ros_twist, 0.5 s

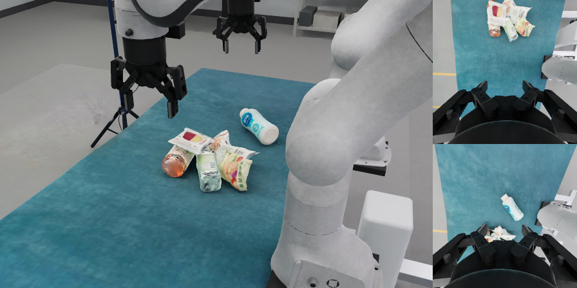R 314 -260 276, -7 7 -100, -99 -13 6, 83. L 334 254 318, 2 -3 -100, -100 -2 -1, 85. Camera -52 902 689, 31 -80 -52, -93 -36 0

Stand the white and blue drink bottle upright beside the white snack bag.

right_twist: {linear: {x: -0.082, y: -0.013, z: -0.226}, angular: {x: 0.63, y: 0.24, z: 0.86}}
right_gripper: {position: 0.078}
left_twist: {linear: {x: 0.000, y: 0.000, z: 0.000}, angular: {x: 0.00, y: 0.00, z: 0.00}}
left_gripper: {position: 0.085}
